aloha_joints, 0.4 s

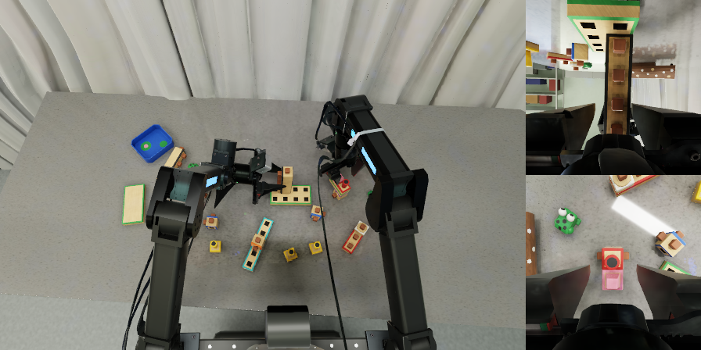R joints 10 151 135 -89 6 -16, 436 -192 110, -24 -14 -96, -46 89 -1, 54. L joints -12 146 87 4 74 52, 440 -11 104, -4 -97 -25, 100 -3 -3, 47. Camera 55 30 936, 43 1 -90, -1 -100 -2
[-0.206, 2.550, 1.520, 0.076, 1.284, 0.906, 0.55, 0.171, 2.643, 2.363, -1.554, 0.111, -0.283, 0.64]

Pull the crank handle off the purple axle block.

[-0.205, 2.543, 1.513, 0.093, 1.281, 0.899, 0.57, 0.157, 2.637, 2.217, -1.437, 0.105, -0.308, 0.64]
